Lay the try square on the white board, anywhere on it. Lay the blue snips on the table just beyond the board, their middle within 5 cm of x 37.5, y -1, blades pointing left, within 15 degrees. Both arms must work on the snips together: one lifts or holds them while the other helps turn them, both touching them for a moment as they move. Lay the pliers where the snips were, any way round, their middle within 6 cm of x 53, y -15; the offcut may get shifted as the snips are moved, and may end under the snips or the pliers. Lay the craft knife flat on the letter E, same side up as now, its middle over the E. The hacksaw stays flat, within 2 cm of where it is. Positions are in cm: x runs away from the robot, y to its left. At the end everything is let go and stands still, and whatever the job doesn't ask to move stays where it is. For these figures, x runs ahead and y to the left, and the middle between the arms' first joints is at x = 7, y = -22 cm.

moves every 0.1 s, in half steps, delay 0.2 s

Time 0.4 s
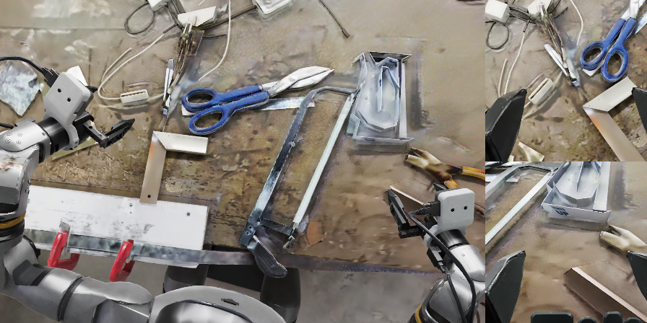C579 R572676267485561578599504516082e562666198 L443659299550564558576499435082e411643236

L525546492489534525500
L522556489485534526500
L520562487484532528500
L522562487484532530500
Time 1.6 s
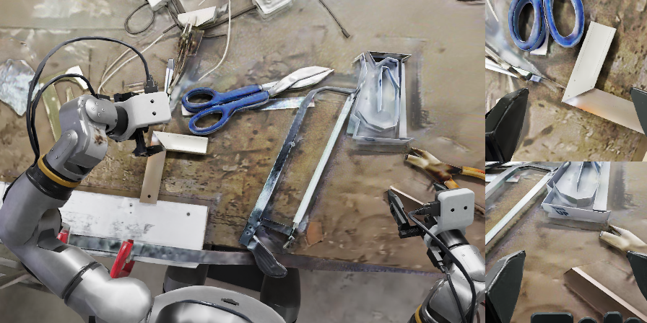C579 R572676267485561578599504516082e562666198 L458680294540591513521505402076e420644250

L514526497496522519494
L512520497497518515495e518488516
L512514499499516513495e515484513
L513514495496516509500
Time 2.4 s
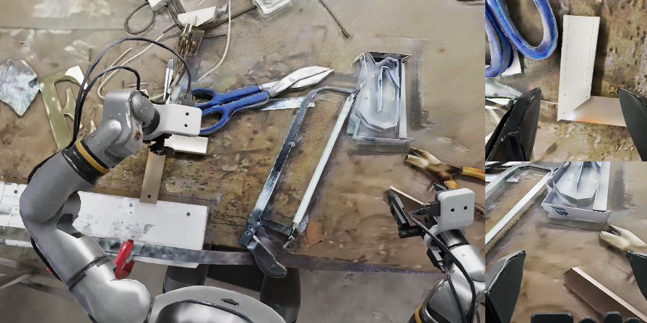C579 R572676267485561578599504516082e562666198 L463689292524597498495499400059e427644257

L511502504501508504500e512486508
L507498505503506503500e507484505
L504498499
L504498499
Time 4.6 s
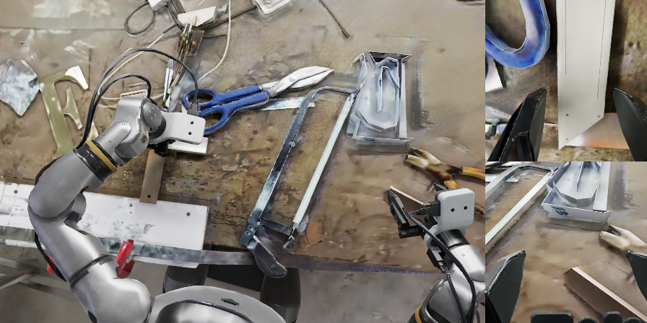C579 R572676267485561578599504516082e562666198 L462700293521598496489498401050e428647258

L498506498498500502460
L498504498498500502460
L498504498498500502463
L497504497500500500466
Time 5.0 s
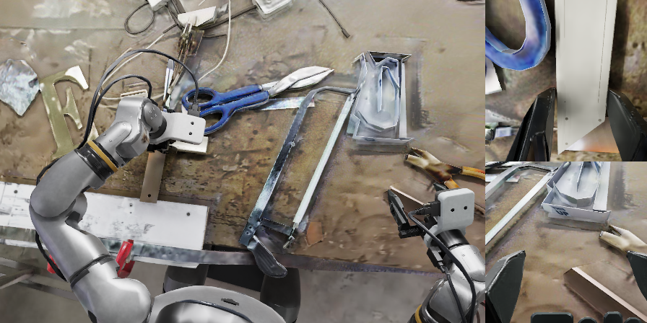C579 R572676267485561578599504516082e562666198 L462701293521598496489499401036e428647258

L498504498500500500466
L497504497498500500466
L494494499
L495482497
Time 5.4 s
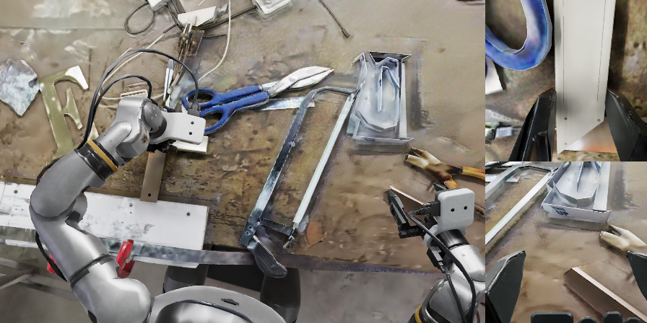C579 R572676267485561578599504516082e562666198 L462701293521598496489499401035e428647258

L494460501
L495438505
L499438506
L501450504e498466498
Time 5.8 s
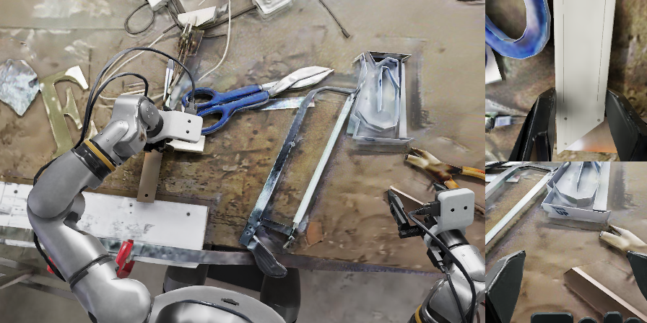C579 R572676267485561578599504516082e562666198 L460698293520598495490497401035e428646258

L503470503e500474498
L502486500
L503498497
L504494501
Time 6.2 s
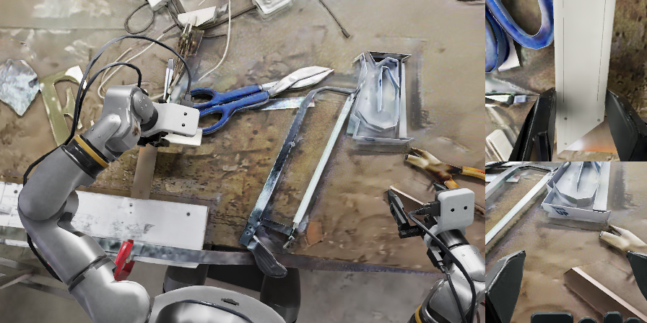C579 R572676267485561578599504516082e562666198 L460691293519598496490497401035e427641257

L505492503
L505492503
L503492503
L503494503
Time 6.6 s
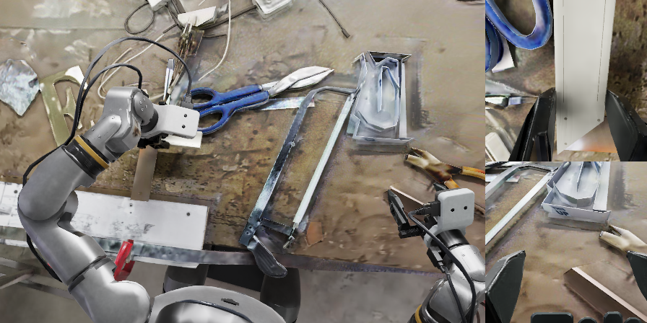C579 R572676267485561578599504516082e562666198 L460691293519598495490497401035e427641257

L502496502
hold
hold
hold
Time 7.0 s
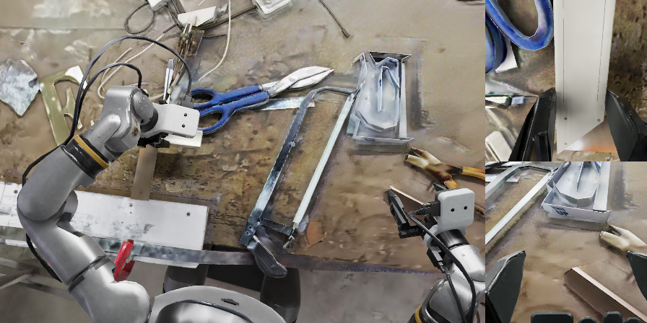C579 R572676267485561578599504516082e562666198 L460691293520598495490497401035e427640257

hold
L494498499502494500490
L487498497502490500490
L475498491500478500490
L466502487498468500490
L457502483498458500490
L455500481498456500490
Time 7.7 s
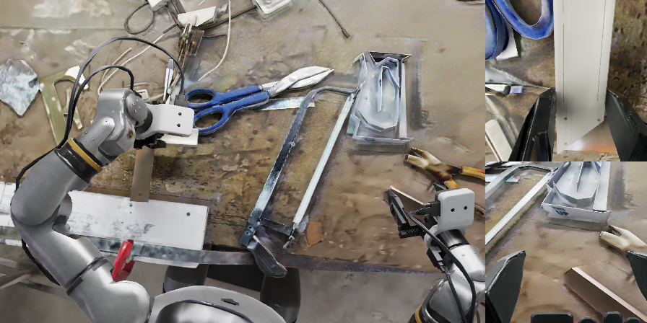C579 R572676267485561578599504516082e562666198 L457690293521598499498499400035e425640255

L455500481498456500490
L455500481498456500490
L453500482498454500490
L453500482498454500490
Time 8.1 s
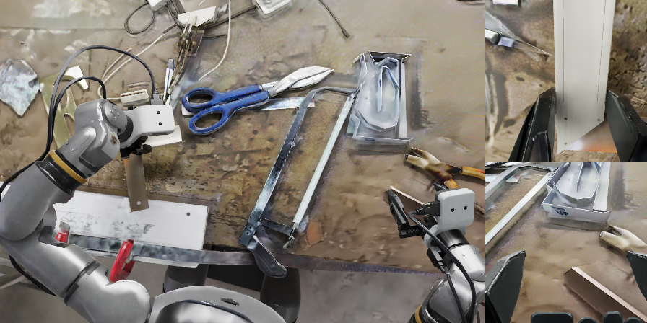C579 R572676267485561578599504516082e562666198 L449689290520598504525499403035e420638250

L453500482498454500490
L451500482498456500490
L451500480498456498490
L451500480498454498490
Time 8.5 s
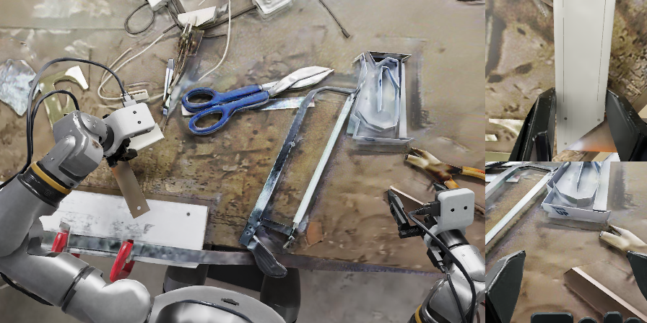C579 R572676267485561578599504516082e562666198 L441689287518598510550499413035e417637245

L447502475498454498490
L443504472498454500490
L434508463498454500490
L433510457498456498490
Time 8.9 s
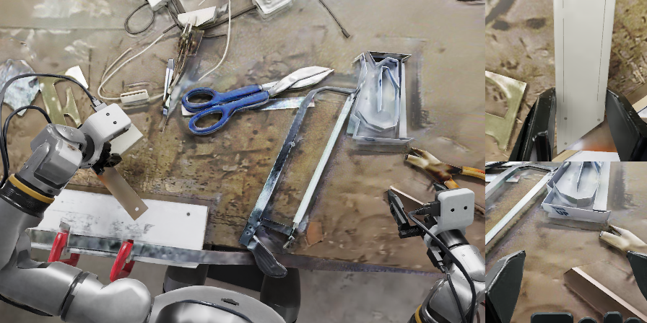C579 R572676267485561578599504516082e562666198 L432688284515598514571499430035e414634239

L451508466498470498490
L451512464496472499490
L441516458496468499490
L442514460496468501490
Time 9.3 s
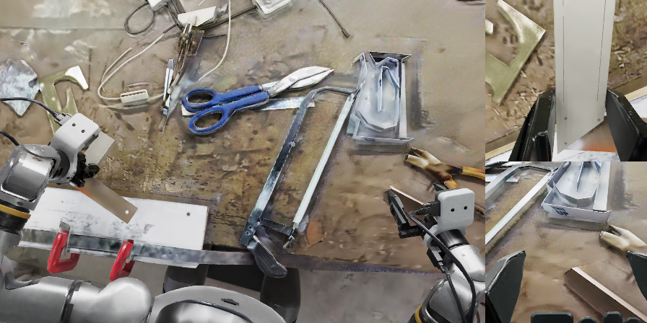C579 R572676267485561578599504516082e562666198 L423688278511598518585500447035e412630231

L444516459496468499490
L439516456496466499490
L441514458494468501490
L446516459496470501490
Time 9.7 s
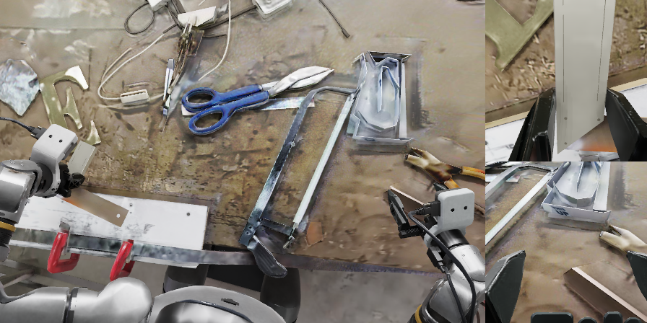C579 R572676267485561578599504516082e562666198 L414689273509598520593499463035e412627226

L451518462494474501490
L446518459494472501490
L458516468494480501490
L465518471494484501490
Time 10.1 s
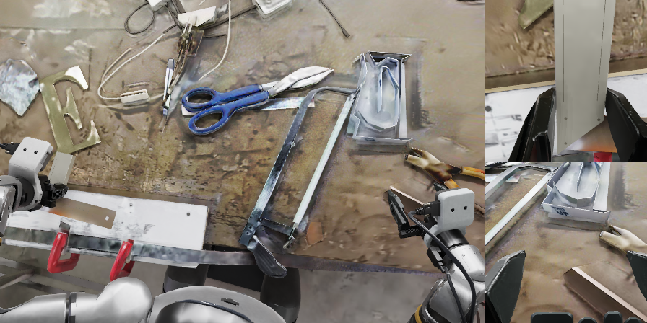C579 R572676267485561578599504516082e562666198 L406690268506598521598499478035e413625222

L472522474494486501490
L474522473495486503490
L476520475495488503490
L476518477495490503490
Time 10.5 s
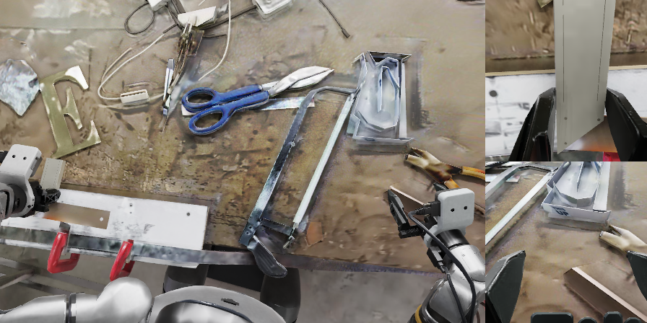C579 R572676267485561578599504516082e562666198 L402692265505598521599498485035e413625221

L481520478494492501490
L483522479495494503490
L485524481494496501490
L488518482494496501490
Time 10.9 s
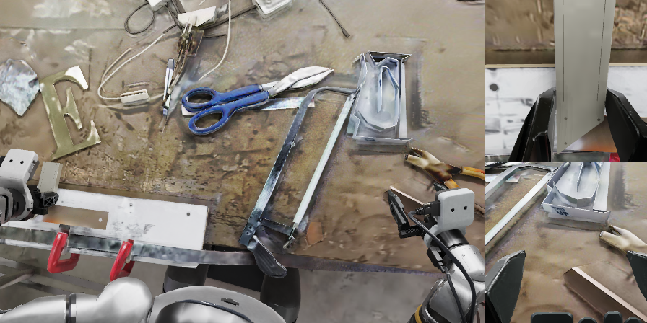C579 R572676267485561578599504516082e562666198 L401694264504598522599498489035e413625221

L490512484494496501490
L488508482495496503490
L488508482495496503490
L488508482495496503490
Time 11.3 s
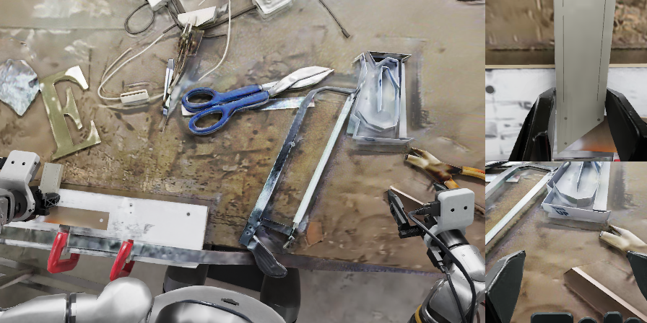C579 R572676267485561578599504516082e562666198 L401696264505597522599498489035e412626221

L488506482495496503490
L491504486496496501490
L494502493
L495502495
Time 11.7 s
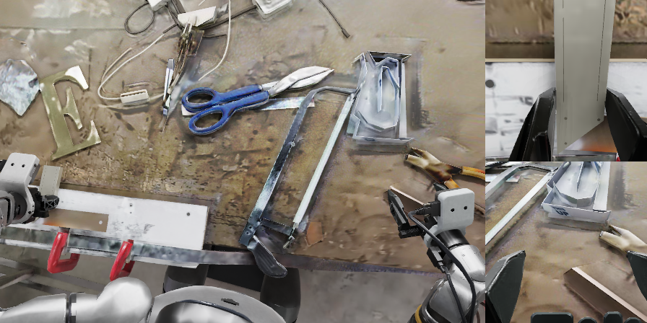C579 R572676267485561578599504516082e562666198 L400697263503598520599499490035e413625221

L497502497
hold
hold
L500502498498500500516
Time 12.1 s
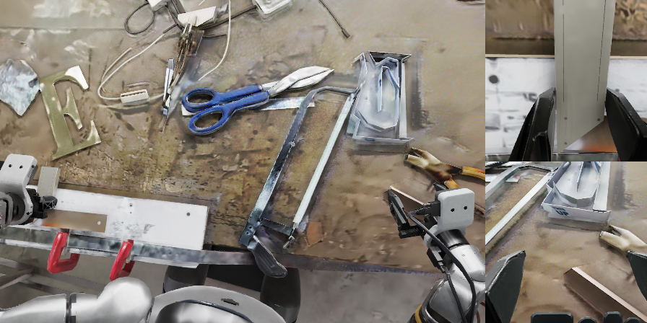C579 R572676267485561578599504516082e562666198 L399697262503598520600499491035e413625221

L500502498498500500516
L500502498498500500514
hold
hold
hold
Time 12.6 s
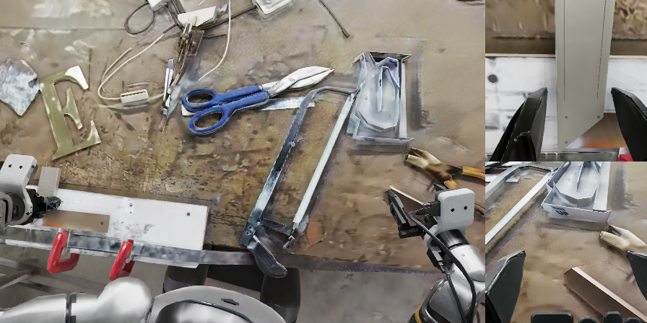C579 R572676267485561578599504516082e562666198 L399697262503598520600498491049e413625221

hold
L502490502502504500500
L503478505504506499500
L519462522510516498500
L534448542516526498500
L549456555516532498500
L552468552512532499500
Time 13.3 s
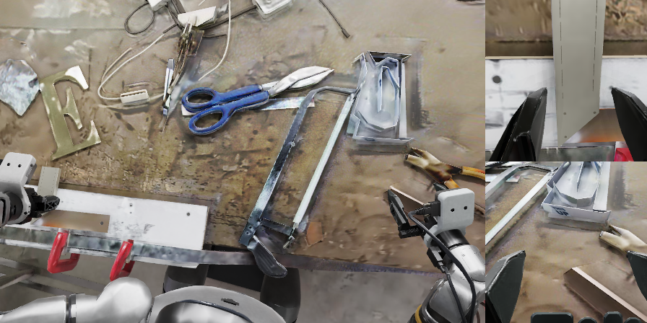C579 R572676267485561578599504516082e562666198 L401693264505597522599498486049e413625220

L554480548510528498500
L560478556514528497500
L561478560514530497500
L561478562514530497500
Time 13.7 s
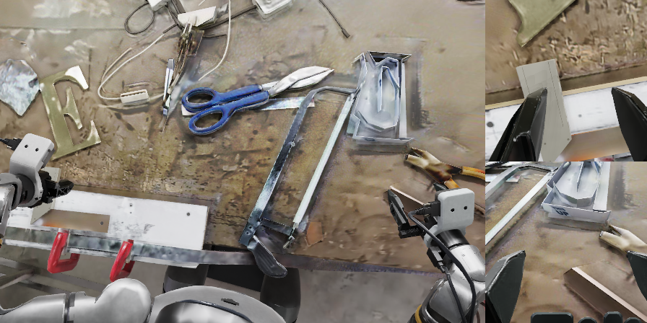C579 R572676267485561578599504516082e562666198 L409689272511596526595497470049e412627222

L559478563514528497500
L561476564516526497500
L559476563516524497500
L559480563516512497500
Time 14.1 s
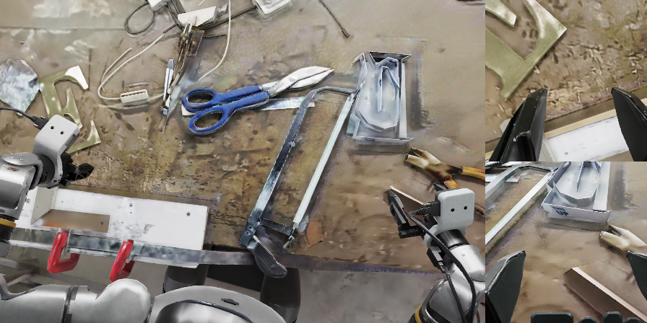C579 R572676267485561578599504516082e562666198 L420688281517594528589497454049e412630228

L560482567516500497500
L559484563513494495500
L561488560513484495496
L561490562513476495500
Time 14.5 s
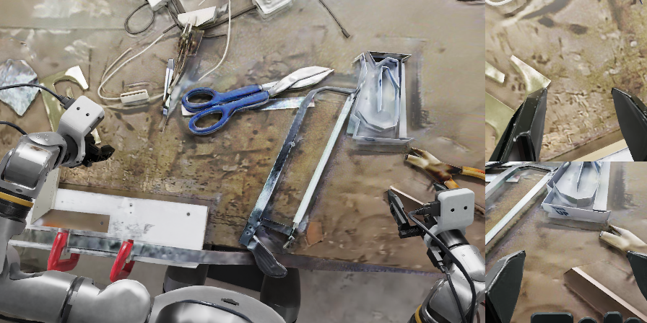C579 R572676267485561578599504516082e562666198 L430688290520593531586499449049e413633237

L562490560511474493500
L565488561511472493500
L563486564513470493500
L563486562512472491500
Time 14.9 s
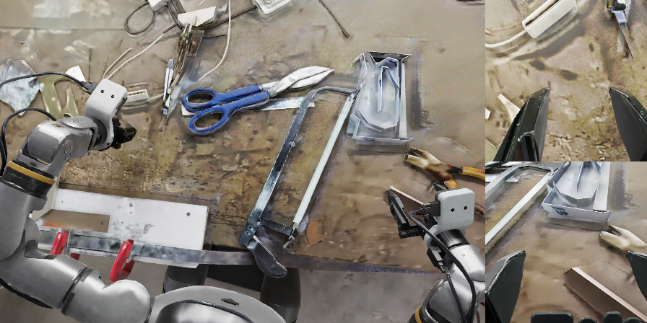C579 R572676267485561578599504516082e562666198 L439690300515592537592501460046e417637246

L556482559514474491500e536564543
L551476552514478491500
L540460551516482490500
L528460545517484492500
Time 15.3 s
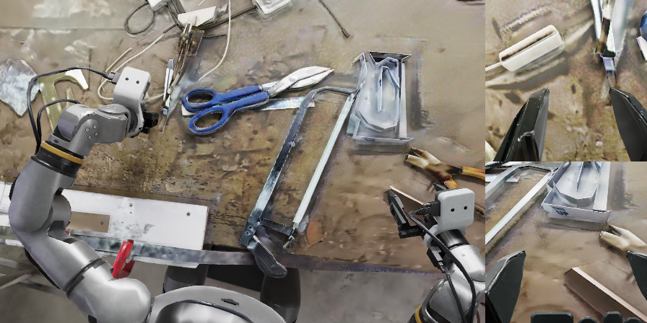C579 R572676267485561578599504516082e562666198 L448694307509591540597502475046e423644254

L528472533511490493500
L527474529511492493500
L522474526509494496500e521514512
L524474525511494493500e521516512
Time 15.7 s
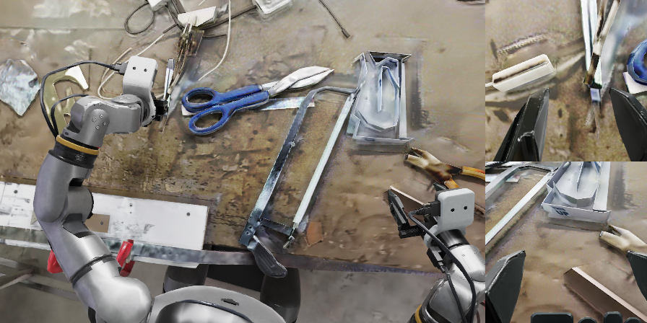C579 R572676267485561578599504516082e562666198 L451693312505590544599501485046e428650258

L522474524511496495500
L514474526512494497500
L517474523509496496500
L515472521511498495500
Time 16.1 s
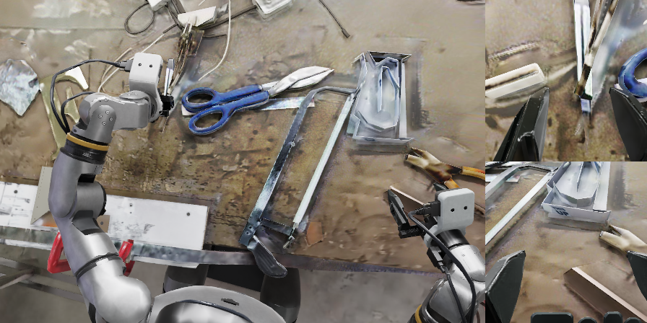C579 R572676267485561578599504516082e562666198 L454693314504590544599501489046e432653259

L512472516509500496500e509504504
L511472514509502496500e509504504
L511474512509502496500
L505472513510500498500
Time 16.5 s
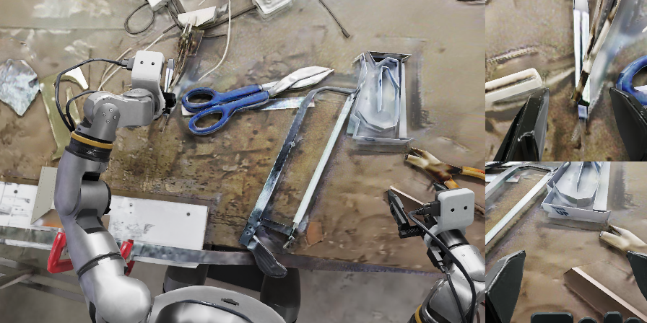C579 R572676267485561578599504516082e562666198 L455693315504589545600500491046e433654260

L510478510508502498500
L510486506
L507494503
L502496502
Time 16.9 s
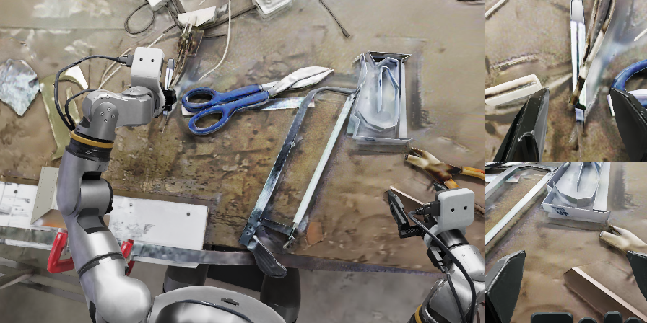C579 R572676267485561578599504516082e562666198 L455691317504588548600500491046e434654260

hold
hold
hold
hold
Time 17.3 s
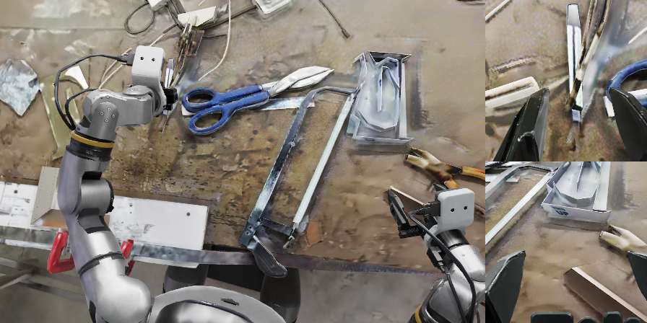C579 R572676267485561578599504516082e562666198 L456690317505587548600500490046e434654260

L500512498500500500481
L500522498500500500481
L502540498500500500488
L502550498
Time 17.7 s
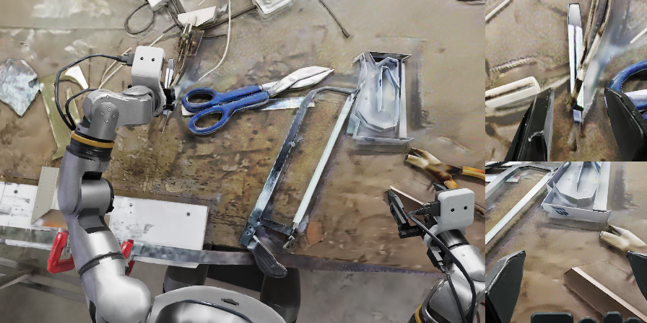C579 R572676267485561578599504516082e562666198 L456691317504587548600500490034e434654260

L500552498
L500546498e507532492
L500534500e507528494
L498522500
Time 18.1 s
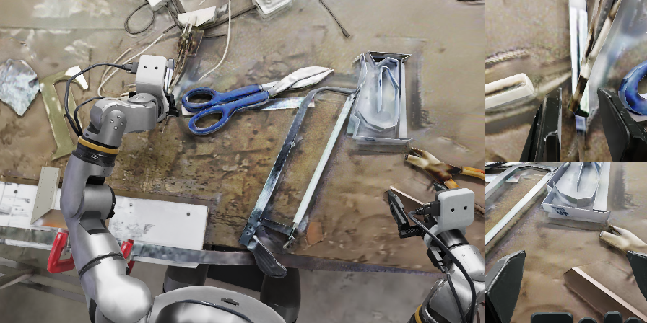C579 R572676267485561578599504516082e562666198 L456699316505588548600500491027e433658259

L494512499
L495510497
L497510495498500500473
L497510495498500500474
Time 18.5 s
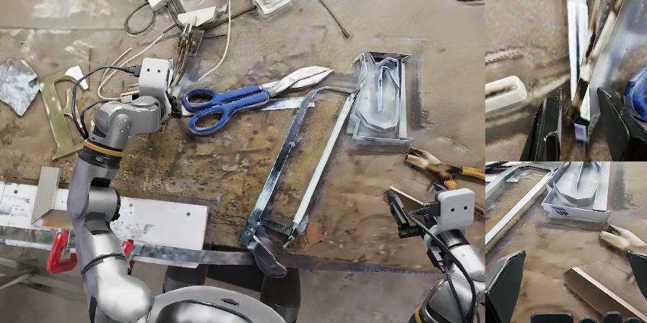C579 R572676267485561578599504516082e562666198 L456701317505587549600500490027e434661258

L497510495498500500487
L497510495497500503487
L497510495497500503487
L495504489
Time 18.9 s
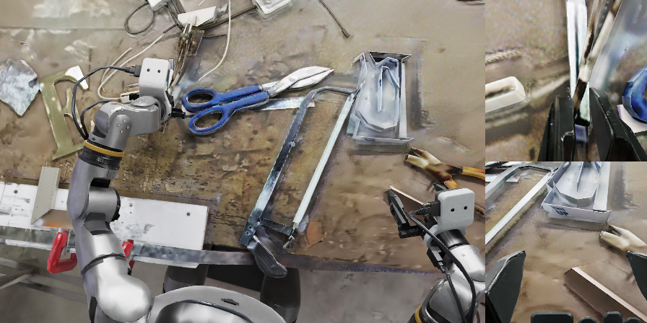C579 R572676267485561578599504516082e562666198 L456701317506587550600499490014e434661258

L496496482
L492470471498508500490
L488446466498518498490
L491434477501524496490
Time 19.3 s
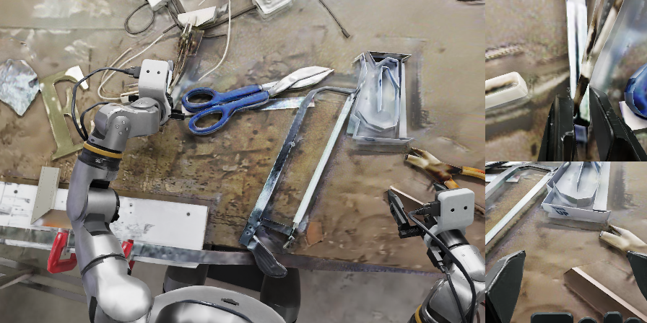C579 R572676267485561578599504516082e562666198 L455701315504587549600500490013e433661258

L498432492503524495490
L504454501503516495490
L507474503503508495490
L503488503
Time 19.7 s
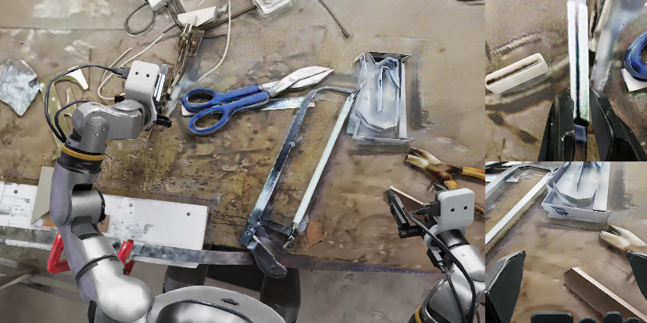C579 R572676267485561578599504516082e562666198 L452693311509588546598501479013e429657256

L501486506
L501486506
L501488506
L503488505
L501490504
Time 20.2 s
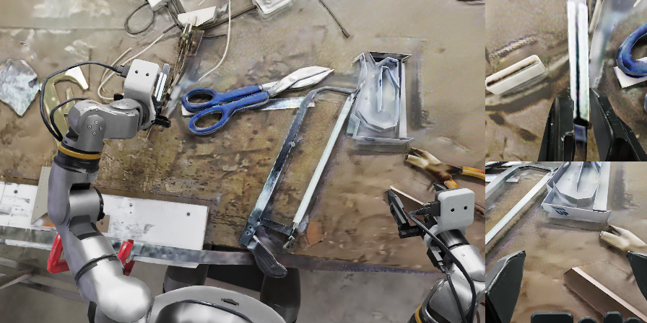C579 R572676267485561578599504516082e562666198 L453692311511588546597500477013e429656257

L501494504
L502496502
hold
hold
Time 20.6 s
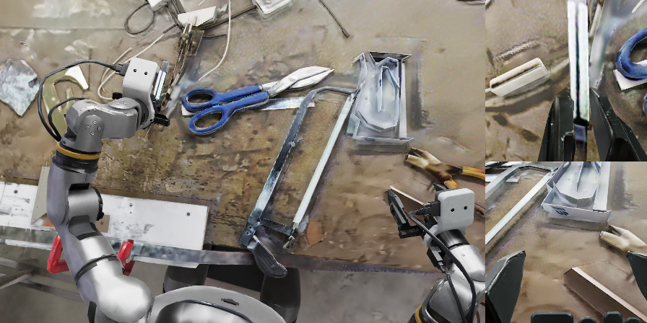C579 R572676267485561578599504516082e562666198 L453691312511587547597500477013e429656257

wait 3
L485500499500496500490
L471498498500494500490
L444496496500486500490
L425496494498482502490
L427496496498482502490
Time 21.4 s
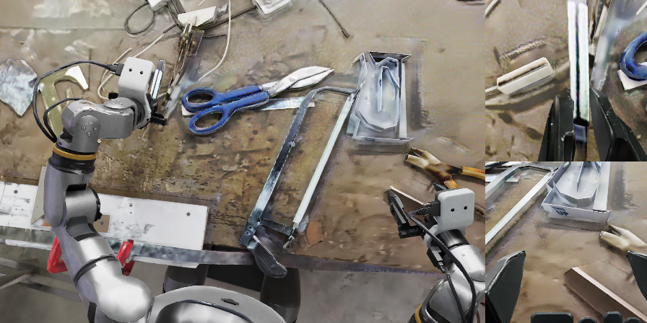C579 R572676267485561578599504516082e562666198 L450690312511587548598499479013e427655256

L425496496500482502490
L419498493498482502490
L412498493498480502490
L412502493498478502490
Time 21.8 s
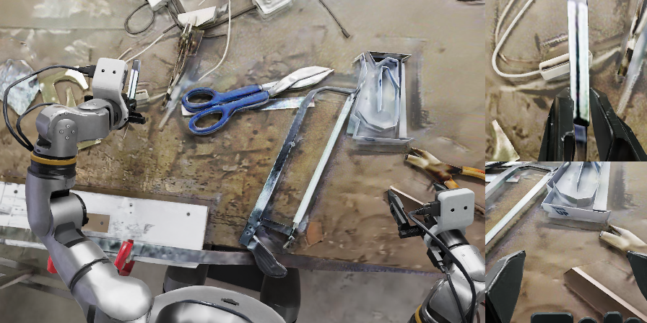C579 R572676267485561578599504516082e562666198 L439689311506587548599499489013e423653252

L409510487498478502490
L411510487500478502490e475476471
L411510485500478502490e477476470
L412518483498478502490
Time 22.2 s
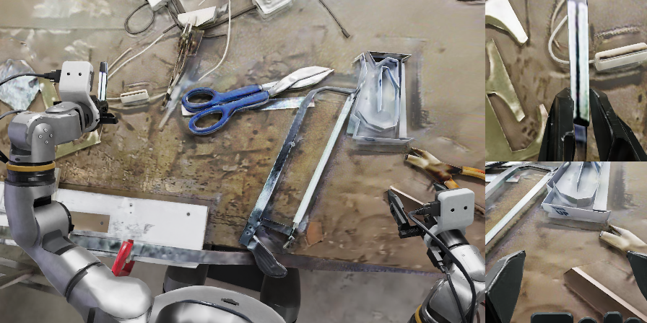C579 R572676267485561578599504516082e562666198 L424689309501587549600499501013e419650248

L420524479496480501490
L415524478497480505490
L420524481497482505490
L430524481497484505490
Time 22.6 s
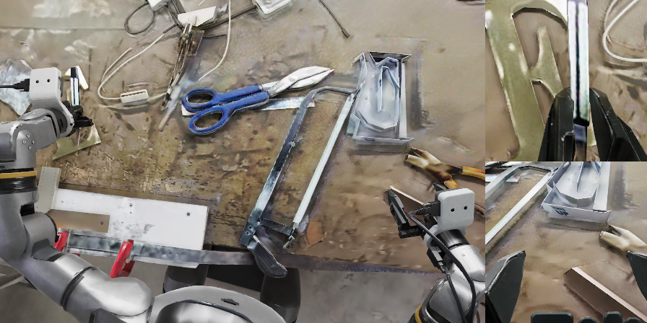C579 R572676267485561578599504516082e562666198 L412691307496587549599497512013e416647245

L443520484497488507490
L454520486497492507490
L460522486497494507490
L462524486497494507490
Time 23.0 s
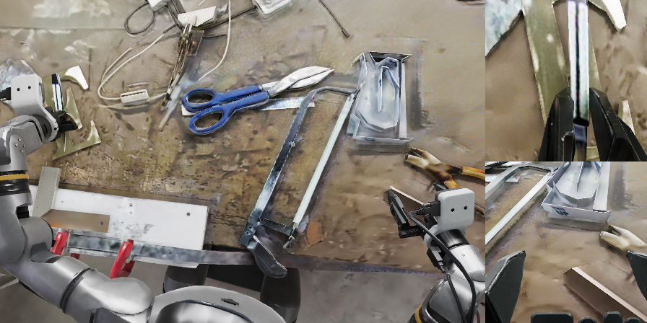C579 R572676267485561578599504516082e562666198 L404694305493587549598497519013e415647243

L468524487495496505490
L471520488497496505490
L473518488495496505490
L475518487497496505490
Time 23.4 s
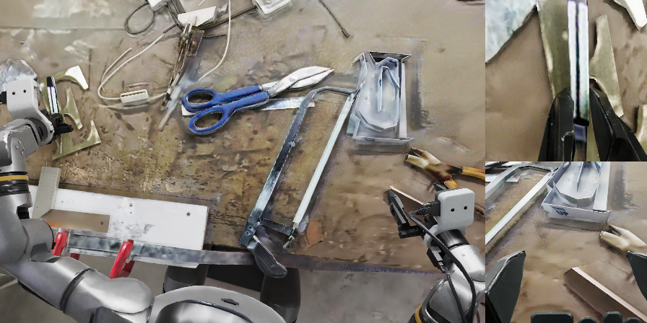C579 R572676267485561578599504516082e562666198 L400696305492587549598497520013e415648243

L475520487495496507490
L477518489495498507490
L481514490495498505490
L481510488495498505490
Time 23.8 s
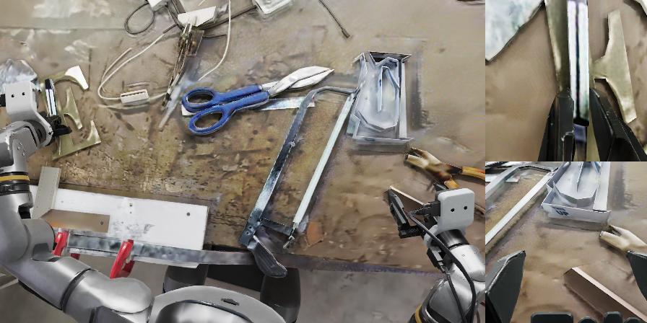C579 R572676267485561578599504516082e562666198 L399699305492587549598497521013e415648243

L483506489497498505490
L483506489495498505490
L483506487495498505490
L485504489497496505490
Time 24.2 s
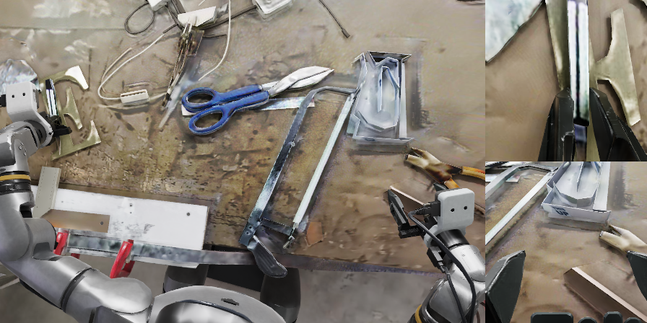C579 R572676267485561578599504516082e562666198 L398699305492587549598497521013e415649243

L492504493
hold
hold
hold
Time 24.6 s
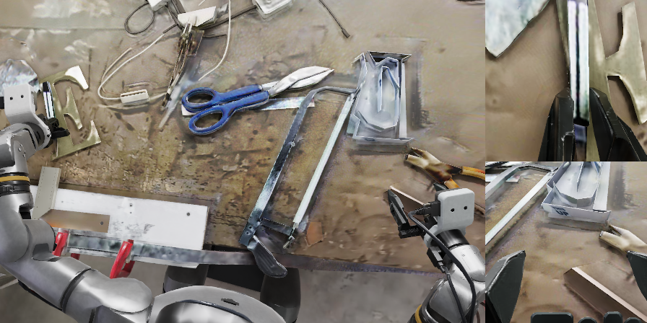C579 R572676267485561578599504516082e562666198 L397700304490587548598499521013e415649243

L502502498498500500518
L500500498498500500518
L502502500500500498514
L504502499
hold
